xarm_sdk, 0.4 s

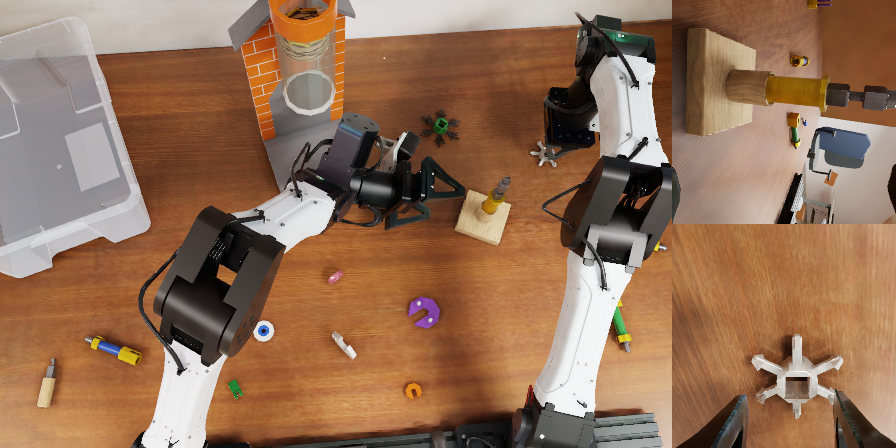R 482 -390 39, 2 -1 -100, -99 16 -2, 41. L 361 -163 94, -13 -93 -33, -6 -33 94, 99. Camera 23 29 893, 37 -3 -93, -8 -100 0
right.set_servo_cartesian([482.4, -389.9, 38.7, -179.0, -0.3, -99.0])
right.set_gripper_position(348)
left.set_servo_cartesian([360.9, -163.1, 93.8, 109.5, -0.5, -8.3])
left.set_gripper_position(846)

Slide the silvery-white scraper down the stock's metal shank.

right.set_servo_cartesian([479.8, -389.8, 22.6, -180.0, -0.1, -98.9])
right.set_gripper_position(342)
left.set_servo_cartesian([360.6, -163.0, 93.6, 109.5, -0.4, -8.3])
